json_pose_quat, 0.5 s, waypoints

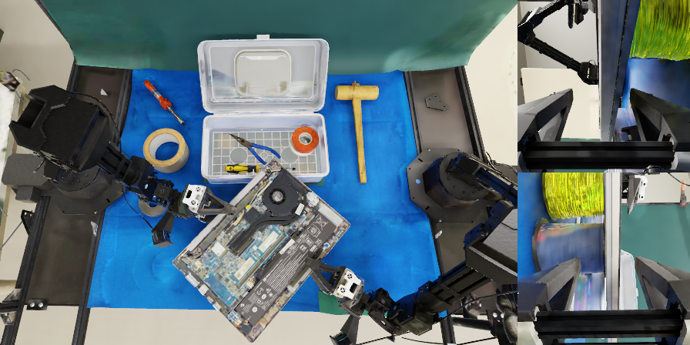R -212 -96 86, 51 86 -1, -2 2 100, 53. L -100 87 98, -26 -97 1, -2 -1 -100, 53. Camera -253 18 818, 33 1 -94, 2 -100 0
{"right": {"position": [-0.212, -0.096, 0.086], "rotation": [0.195, 0.182, 0.685, 0.678], "gripper": 0.053}, "left": {"position": [-0.100, 0.087, 0.098], "rotation": [0.097, -0.086, -0.697, 0.705], "gripper": 0.053}}

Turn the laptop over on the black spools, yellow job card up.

{"right": {"position": [-0.211, -0.088, 0.090], "rotation": [0.207, 0.204, 0.678, 0.675], "gripper": 0.054}, "left": {"position": [-0.098, 0.084, 0.092], "rotation": [0.104, -0.103, -0.703, 0.696], "gripper": 0.054}}
